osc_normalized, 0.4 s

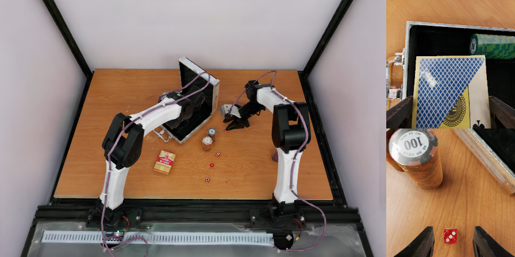R 390 -141 49, -10 63 -77, 99 17 1, 35. L 413 95 93, 49 30 -82, 70 -69 17, 65. Camera -178 1 952, 52 1 -85, 0 -100 -1

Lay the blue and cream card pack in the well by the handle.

[-0.008, -0.002, -0.045, 0.004, -0.006, 0.002, 0.20, 0.002, 0.004, -0.108, 0.002, 0.005, 0.000, -0.23]
